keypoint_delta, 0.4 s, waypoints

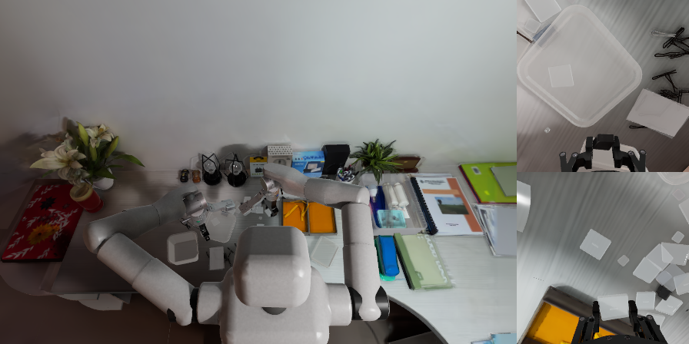R 51 1160 597, -1 100 -1, -50 0 86, 36. L -237 1153 486, -1 100 -1, 51 0 -86, 24. Camera 1234, 0 82 57, 100 0 0

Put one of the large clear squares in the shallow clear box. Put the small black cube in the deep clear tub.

R638514456508497509530500488 L499498499494500514511500486
